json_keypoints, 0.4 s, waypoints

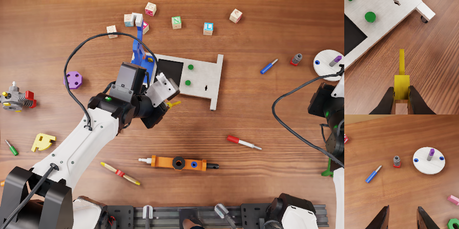R 299 -341 234, 75 -23 -62, -29 -96 0, 27. L 301 60 112, 26 -55 -79, -84 -54 10, 13. Camera 37 35 886, 30 0 -95, -1 -100 -1
{"right": {"points": [208.6, -314.1, 308.5, 305.6, -319.2, 234.3, 292.1, -363.8, 234.4]}, "left": {"points": [270.0, 126.1, 206.8, 287.2, 51.1, 113.2, 315.0, 69.1, 109.9]}}

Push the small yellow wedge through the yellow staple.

{"right": {"points": [208.6, -313.9, 308.5, 305.5, -319.1, 234.3, 292.1, -363.4, 234.3]}, "left": {"points": [292.9, 105.4, 202.9, 349.2, 79.5, 99.6, 356.1, 98.3, 100.6]}}
